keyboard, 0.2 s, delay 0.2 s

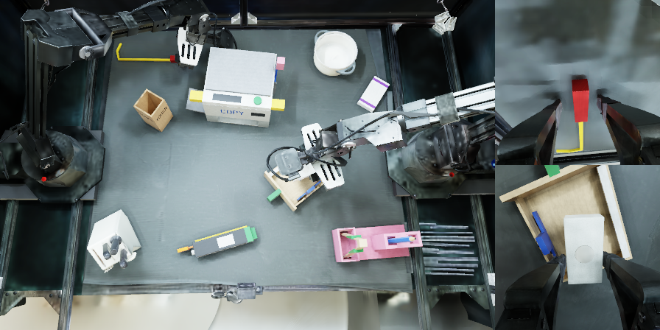R 154 840 211, -19 98 -6, -32 0 95, 37. L -189 892 551, -31 95 0, -1 0 -100, 37. Camera 906, 0 97 25, 100 0 0

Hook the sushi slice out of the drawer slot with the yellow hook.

R> d4 r4 w11 e1 x37 L> x37
